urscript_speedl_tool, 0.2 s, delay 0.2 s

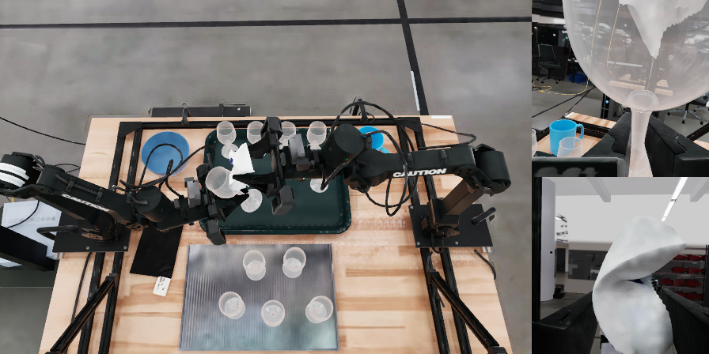R -59 582 292, -95 -26 -14, -14 -4 99, 40. L -59 734 299, 96 -12 24, 23 -12 -97, 8. Camera 1047, -1 91 42, 100 1 0

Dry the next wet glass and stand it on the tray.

speedl(in_tool([0.000, 0.000, 0.000, 0.00, 0.00, 0.00]), a=5) # right
rq_move(143) # right
speedl(in_tool([0.000, 0.003, 0.001, -0.68, -0.01, 0.26]), a=5) # left
rq_move(255) # left
